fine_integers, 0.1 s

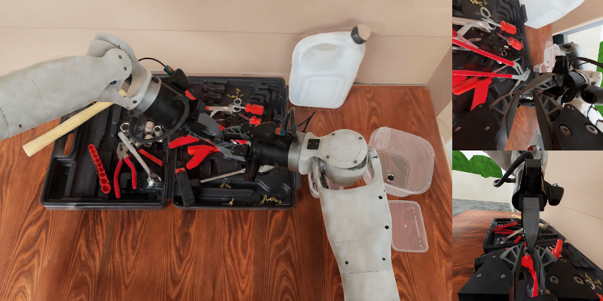R 480 11 128, 20 94 -26, 98 -18 9, 12. L 482 21 136, -6 -77 -63, -17 -62 77, 22. Camera 109 -48 788, 47 6 -88, 12 -99 0
48007,1056,12801,-15249,-13677,-12635,1244,48152,2057,13645,22472,-2230,258,2157

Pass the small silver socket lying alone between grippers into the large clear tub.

47834,1119,12779,-15233,-13654,-12578,0,48118,2061,13644,22479,-2272,321,3420
